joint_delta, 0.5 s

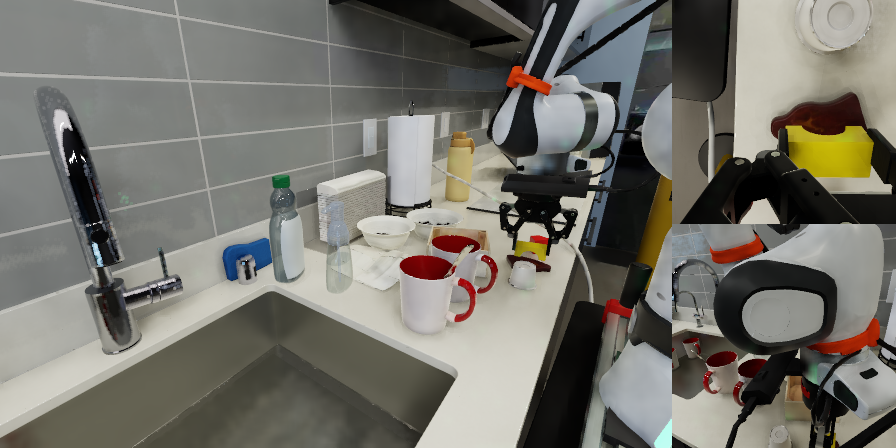R joints -31 2 -21 -159 -1 159 31, 227 -303 212, -2 0 -100, 99 13 -2, 61. Camera 94 462 519, 64 -69 -33, -74 -67 -4

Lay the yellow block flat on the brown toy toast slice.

R497524512496549534457459
